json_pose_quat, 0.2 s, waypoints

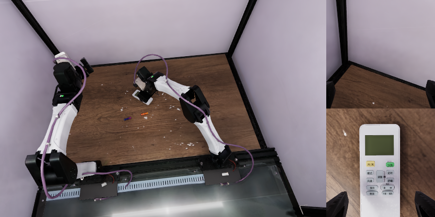R 428 45 51, 25 31 -92, 77 -64 -1, 73. L 443 334 342, 95 22 -23, 26 -94 20, 96. Camera -145 -25 921, 48 -3 -88, -11 -99 -2
{"right": {"position": [0.428, 0.045, 0.051], "rotation": [0.089, -0.886, -0.416, -0.184], "gripper": 0.073}, "left": {"position": [0.443, 0.334, 0.342], "rotation": [0.006, -0.768, -0.167, -0.619], "gripper": 0.096}}

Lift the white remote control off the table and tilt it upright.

{"right": {"position": [0.434, 0.053, 0.035], "rotation": [0.092, -0.885, -0.415, -0.189], "gripper": 0.072}}
